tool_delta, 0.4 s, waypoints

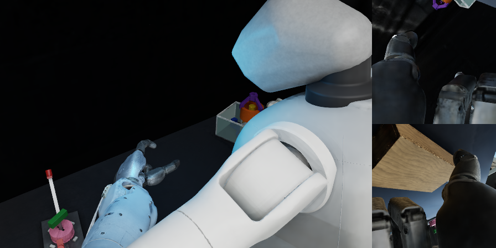R 313 747 858, -20 94 -27, 80 0 -59, 92, tips -67 -40 198, -69 -147 199, -27 -76 98, -7 -80 92, 11 -87 83. L -59 565 696, 62 40 68, -72 -4 69, 75, tips -59 54 199, -60 143 200, -22 76 100, -3 78 94, 16 85 83. Camera 797, 0 55 84, 100 0 0

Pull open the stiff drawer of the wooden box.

R509492512499500497503t500500500i500500500m500500500l500500500 L500500500500500500502t500501500i500499500m500500500r500500500l500500500
